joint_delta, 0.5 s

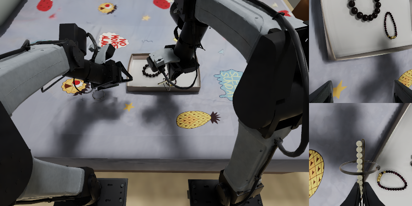R joints 18 113 103 -82 -15 -100, 335 -45 146, -12 24 -97, 89 46 1, 6. L joints 4 88 58 -39 35 -3, 337 126 122, 34 -56 -76, -10 -82 56, 64. Camera -3 10 564, 50 1 -87, 1 -100 0

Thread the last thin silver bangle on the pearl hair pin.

R500500500500500500495 L525624664279270613501
